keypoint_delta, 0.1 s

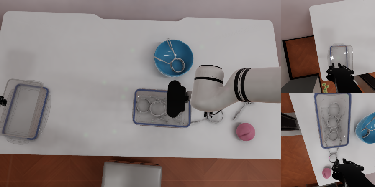R 255 744 153, 33 94 6, 10 -10 99, 24. L -440 732 159, 0 100 1, 98 0 -18, 23. Camera 846, 3 97 25, 100 -3 0

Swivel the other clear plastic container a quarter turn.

R514538501530489496505499504 L487499499503500500494500500
